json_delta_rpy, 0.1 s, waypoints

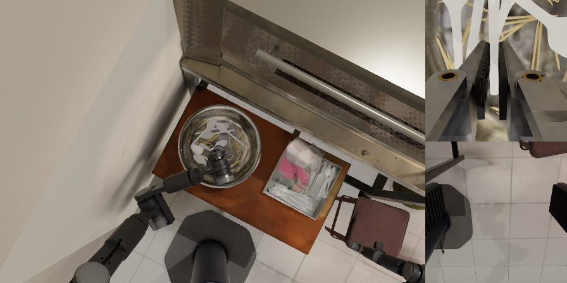R 451 -420 120, -4 0 -100, -1 -100 0, 74. L 506 244 42, 0 0 -100, 100 -2 0, 6. Camera 453 240 1517, 8 3 -100, 46 -89 1

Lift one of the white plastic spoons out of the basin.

{"right": {"position": {"x": 2.0, "y": 2.0, "z": 1.7}, "rotation": {"roll": 0.0, "pitch": -0.1, "yaw": 0.1}}, "left": {"position": {"x": 2.4, "y": 0.3, "z": 21.6}, "rotation": {"roll": -0.2, "pitch": -0.4, "yaw": 0.5}, "grip": 0.06}}
